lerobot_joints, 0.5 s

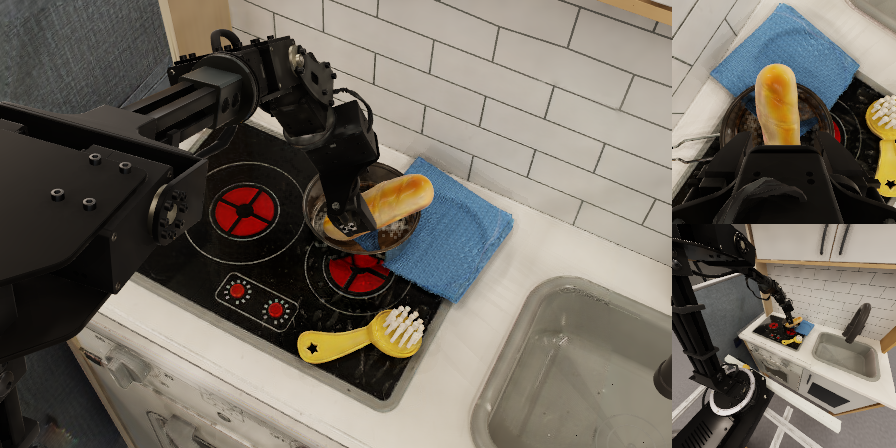R joints 12 19 15 -25 50 81, 362 24 57, 23 -28 -93, -81 -59 -2, 49. Camera 15 -166 598, 48 29 -83, 51 -86 0
{"j1.pos": 12.1, "j2.pos": 18.9, "j3.pos": 14.6, "j4.pos": -24.7, "j5.pos": 49.7, "j6.pos": 80.5, "grip.pos": 88}

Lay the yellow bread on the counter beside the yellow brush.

{"j1.pos": 10.7, "j2.pos": 21.7, "j3.pos": 14.8, "j4.pos": -25.5, "j5.pos": 46.5, "j6.pos": 81.4, "grip.pos": 89}
